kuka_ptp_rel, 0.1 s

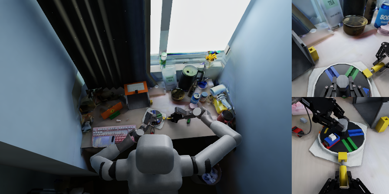R joints 65 59 -101 -76 50 -15 47, 425 -176 22, 11 80 -59, 99 -14 -1, 17. L joints -20 28 62 -107 -42 24 29, 443 -45 61, 74 -53 -42, -58 -82 1, 26. Camera -105 27 1335, 50 -1 -87, -5 -100 -2

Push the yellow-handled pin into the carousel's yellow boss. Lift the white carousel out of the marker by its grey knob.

R: GRIP(0.0)
L: PTP_REL {A1 -3.23, A2 2.72, A3 0.73, A4 2.06, A5 0.07, A6 -1.96, A7 -9.41}
L: GRIP(12.4)
